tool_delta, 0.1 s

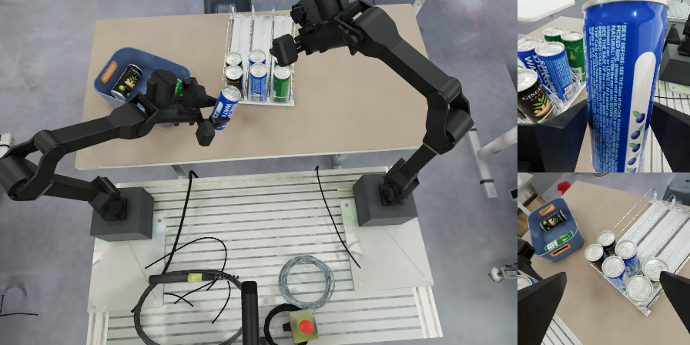R 69 641 579, -60 67 42, 73 25 64, 86. L -97 762 464, 84 45 30, 35 -3 -94, 48. Camera 929, 0 94 35, 100 0 0

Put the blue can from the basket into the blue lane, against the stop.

R484405528519491492500 L500500500500500500457
